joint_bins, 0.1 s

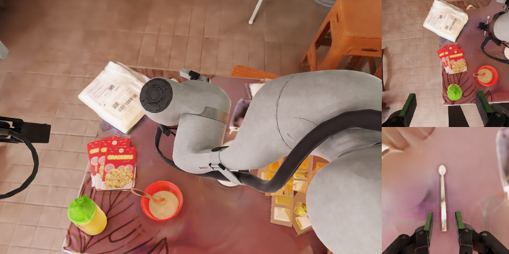R joints 6 45 31 -101 -70 140 101, 609 79 35, 40 -12 -91, -29 -96 0, 33. L joints 5 -62 5 -161 1 126 10, 347 316 389, 46 0 -89, -1 -100 0, 86. Camera 129 7 849, 49 7 -87, 13 -99 0

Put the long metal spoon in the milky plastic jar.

128 128 128 128 128 128 128 101 128 128 128 128 128 128 128 255
